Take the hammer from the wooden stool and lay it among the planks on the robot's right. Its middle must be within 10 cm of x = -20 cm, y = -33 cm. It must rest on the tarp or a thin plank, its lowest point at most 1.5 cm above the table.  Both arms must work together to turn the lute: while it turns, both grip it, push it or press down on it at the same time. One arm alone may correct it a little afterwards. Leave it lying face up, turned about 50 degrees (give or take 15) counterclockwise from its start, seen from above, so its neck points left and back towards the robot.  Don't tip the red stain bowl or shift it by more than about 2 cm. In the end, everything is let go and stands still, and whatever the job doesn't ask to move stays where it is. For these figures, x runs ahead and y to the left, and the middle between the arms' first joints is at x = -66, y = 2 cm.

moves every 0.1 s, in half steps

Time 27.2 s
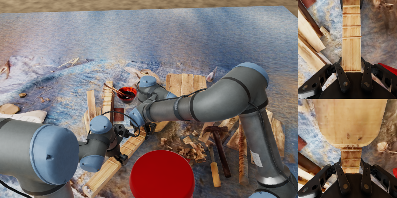C541 R490757472489598482586500449061 L466753431511598519586500449062

R500504500 L502506498
R500504500 L502506498502500500490
R500506500502500500490 L502508498
R500506500 L502508498
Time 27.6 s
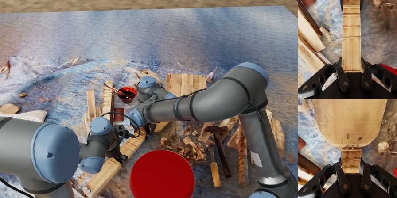C541 R490758472489598482586500449061 L466754431511597520586501449062

R500506500 L502508498
L502508498
R500504500 L502508498
R500504498 L502508498
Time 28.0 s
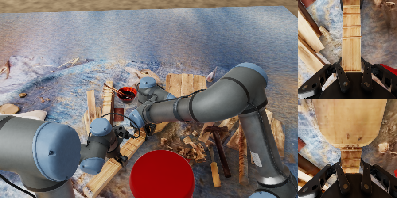C541 R490759472490598483586500449061 L466755431511597520586501449062

R500506498 L502508498
R500504498 L502506498
L502504498
hold
